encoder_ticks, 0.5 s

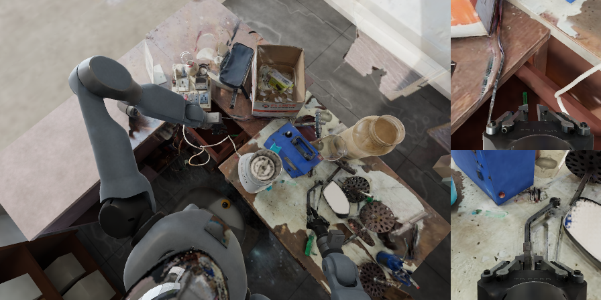R joints -74 -6 3 119 71 -13 -1, 383 -299 30, 49 35 -80, 58 -81 0, 14. L joints 127 39 -48 -105 -81 6 1, 449 245 -28, 34 -32 -88, -81 -58 -10, 16. Camera 196 46 1000, 16 13 -98, 63 -78 0
1207,1978,2085,3398,2860,1901,2037,14,3490,2493,1505,854,1126,2116,2060,16

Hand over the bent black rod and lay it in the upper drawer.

1279,1844,2208,3465,3041,1799,1993,0,3336,2525,1463,888,1144,2204,2340,17
